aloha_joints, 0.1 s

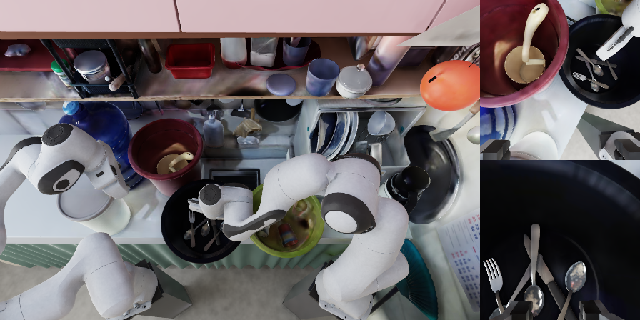R joints -33 20 43 -132 -37 146 150, 252 82 143, 12 1 -99, -26 -97 -4, 34. L joints 0 -79 40 -153 36 92 65, 288 377 406, 10 -18 -98, -87 -50 0, 78. Camera -135 -12 1233, 51 0 -86, 0 -100 0
[-0.001, -1.375, 0.706, -2.673, 0.625, 1.598, 1.139, 1.00, -0.576, 0.352, 0.750, -2.309, -0.645, 2.555, 2.618, 0.44]

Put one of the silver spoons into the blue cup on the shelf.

[-0.001, -1.375, 0.706, -2.673, 0.625, 1.598, 1.139, 1.00, -0.455, 0.458, 0.641, -2.199, -0.693, 2.539, 2.675, 0.46]
